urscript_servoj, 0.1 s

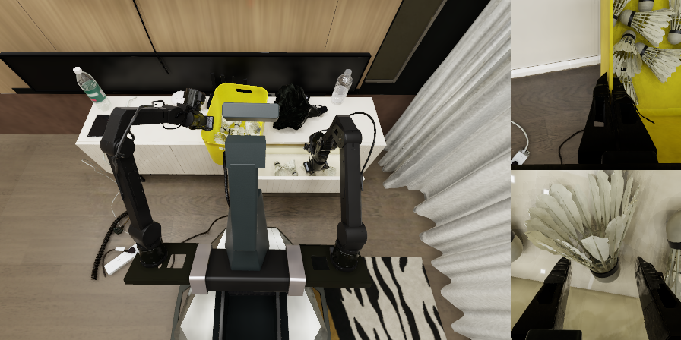R joints 5 121 -67 6 -4 -6, 364 -295 -91, 9 1 -100, 21 -98 1, 53. L joints -29 91 -75 13 18 -8, 431 183 180, 56 -13 -82, -15 -99 5, 3. Camera -198 -29 950, 48 1 -88, 2 -100 0
servoj([0.0946, 2.1045, -1.1636, 0.0979, -0.0768, -0.1094]) # right
rq_move(120) # right
servoj([-0.5069, 1.5797, -1.3018, 0.2217, 0.3187, -0.1444]) # left
rq_move(247) # left

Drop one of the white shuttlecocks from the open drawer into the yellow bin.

servoj([0.0924, 2.1215, -1.1590, 0.0752, -0.0754, -0.1106]) # right
rq_move(118) # right
rq_move(255) # left
